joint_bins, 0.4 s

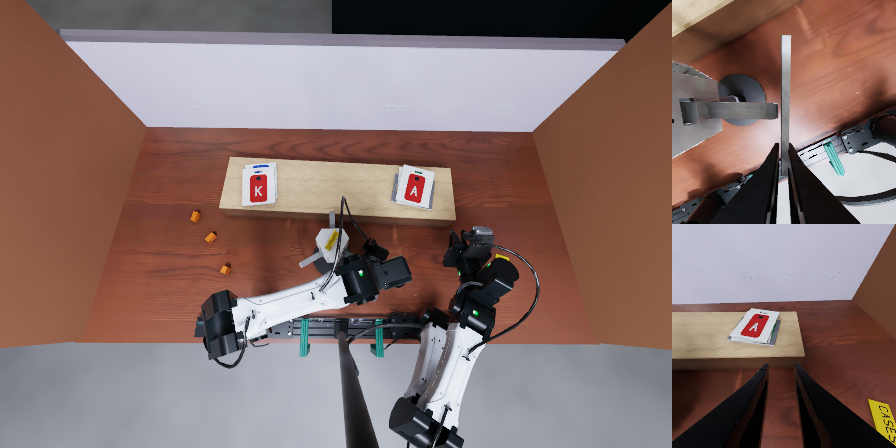R joints -31 28 24 -20 -26 -12, 247 -314 206, 93 -5 -37, -5 -100 1, 27. L joints -69 92 83 -70 -10 -42, 131 -48 178, 23 -11 -97, -47 -88 -1, 7. Camera 23 32 896, 34 -1 -94, 1 -100 1

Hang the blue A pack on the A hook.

128 128 128 128 128 128 72 133 124 123 131 133 134 0
